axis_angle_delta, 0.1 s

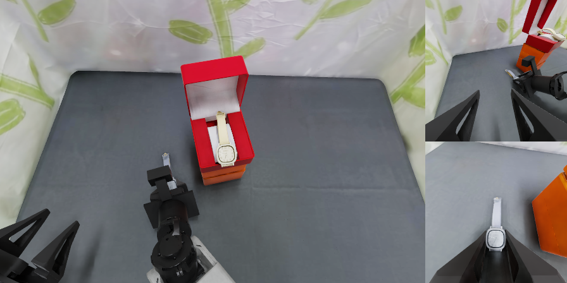R 498 78 14, 72 19 -67, 25 -97 0, 34. L 412 233 169, 85 -35 -40, -38 -93 0, 57. Base. Camera 389 -18 552, 38 -2 -92, -3 -100 1

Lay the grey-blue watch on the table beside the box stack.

right position: 0.2 0.0 -0.1; rotation: 0.52 -0.81 -0.28 0.4; gripper: 2.6
left gripper: 5.8
base: 0.0 0.0 0.0
